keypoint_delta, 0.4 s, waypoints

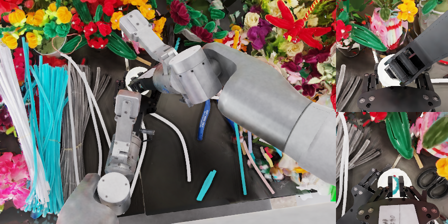R -60 983 267, -42 88 23, 76 21 61, 10. L -60 995 264, 15 31 94, 99 0 -16, 54. Camera 1035, 0 98 20, 100 0 0

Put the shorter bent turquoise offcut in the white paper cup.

R497501499489497491512503509 L500500500495500501504500499
